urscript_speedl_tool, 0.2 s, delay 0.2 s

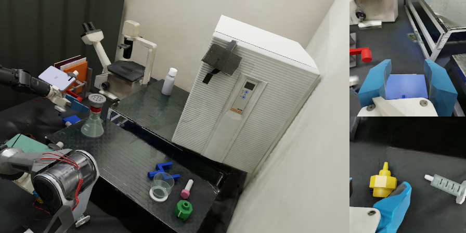R -237 732 549, 18 86 48, 93 1 -38, 71. L -246 646 959, 56 53 64, 78 -5 -63, 60. Camera 786, 15 51 85, 96 -29 0

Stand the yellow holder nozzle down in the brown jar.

speedl(in_tool([0.001, 0.001, -0.002, 0.00, 0.00, 0.00]), a=5) # right
rq_move(102) # right
speedl(in_tool([0.001, 0.002, -0.001, 0.03, 0.03, 0.03]), a=5) # left
rq_move(128) # left
